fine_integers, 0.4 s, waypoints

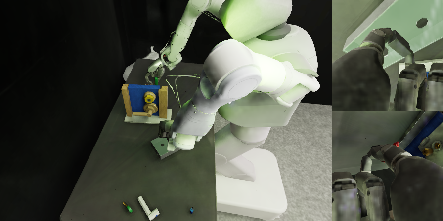R 502 -235 77, 11 35 -93, -93 36 2, 7, tips -45 -83 193, -44 -96 193, -29 -73 101, -9 -76 96, 11 -84 87. L 375 190 78, 20 3 -98, 59 -80 10, 38, tips -47 73 197, -47 122 197, -23 80 98, -2 81 92, 15 86 84. Camera 364 727 826, 4 -70 -72, -100 -5 0
50207,-23502,7741,-15903,23406,3276,720,-4531,-8329,19317,-4369,-9640,19253,-2907,-7336,10076,-887,-7647,9593,1056,-8448,8702,37493,19045,7751,29321,9694,3056,3844,-4736,7293,19690,-4722,12156,19658,-2308,7987,9812,-226,8108,9239,1494,8578,8400

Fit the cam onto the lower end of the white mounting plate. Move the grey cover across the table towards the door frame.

49519,-21057,7811,-16868,22734,3196,0,-4538,-8316,19325,-4370,-9643,19254,-2908,-7337,10075,-889,-7650,9589,1055,-8450,8701,37044,18300,7681,29606,8617,2929,0,-4736,7291,19690,-4723,12159,19658,-2315,7998,9799,-226,8107,9240,1494,8578,8400
